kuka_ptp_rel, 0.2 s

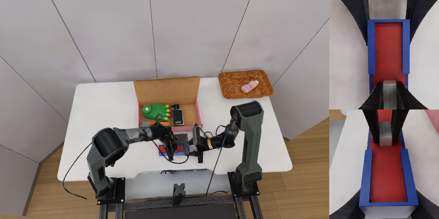R joints 12 122 -21 -70 -56 -8, 173 -81 29, 1 83 -56, 100 -2 0, 45. L joints -56 109 -57 -18 32 48, 173 -16 67, -1 -27 -96, -100 0 1, 14. Camera -147 23 1051, 48 0 -88, -4 -100 -2

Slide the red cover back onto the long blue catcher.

R: GRIP(0.0)
L: PTP_REL {A1 0.27, A2 -0.71, A3 0.80, A4 0.76, A5 0.09, A6 -0.09}
L: GRIP(36.1)
